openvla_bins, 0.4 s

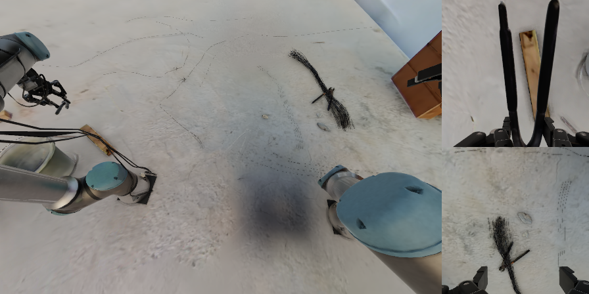R 654 -201 468, 7 1 100, -99 -9 7, 88. L -776 -213 709, 4 44 90, -72 64 -28, 43. Camera 747, -3 -50 -87

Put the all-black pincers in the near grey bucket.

128 128 128 128 128 128 255 80 193 76 117 105 73 9
